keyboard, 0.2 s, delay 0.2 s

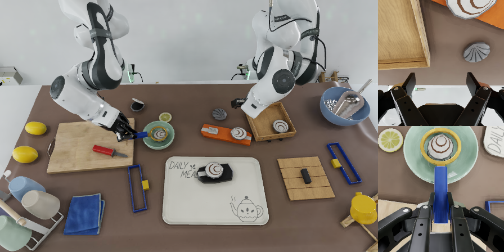R -216 804 535, 48 87 11, 24 -1 -97, 20. L 248 797 679, -9 88 47, -99 -4 -12, 86. Camera 891, 1 81 58, 100 -1 0

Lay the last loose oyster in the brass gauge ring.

R> x20 L> a23 f2 w8 i4 q6 j2 x1
